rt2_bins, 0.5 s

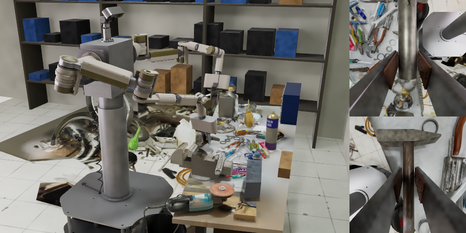R 521 135 44, 9 34 -94, 97 -25 0, 21. L 508 322 211, 0 -42 -91, -100 0 0, 30. Camera 984 -1678 867, -32 88 -34, 94 34 0

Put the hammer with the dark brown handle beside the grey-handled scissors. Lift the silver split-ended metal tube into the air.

0 130 127 108 127 127 146 255 128 128 128 128 128 128 255
